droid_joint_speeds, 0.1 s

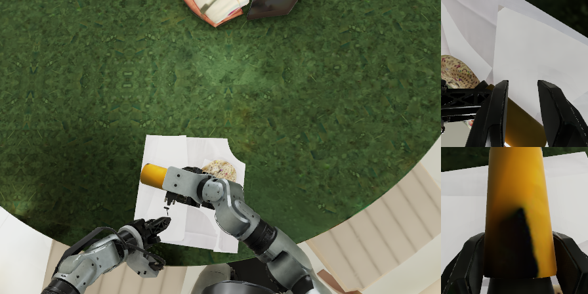R joints -66 20 35 25 -10 53 43, 242 206 25, 8 73 -68, 99 -12 -1, 48. L joints 84 84 56 -33 55 -23 1, 152 225 28, 46 -36 -81, -27 81 -52, 25. Camera 181 13 849, 19 13 -97, 18 -98 -10

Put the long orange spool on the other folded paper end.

[0.00, 0.00, 0.00, 0.00, 0.00, 0.00, 0.00, 0.94, 0.00, 0.00, 0.00, 0.00, 0.00, 0.00, 0.00, 0.69]
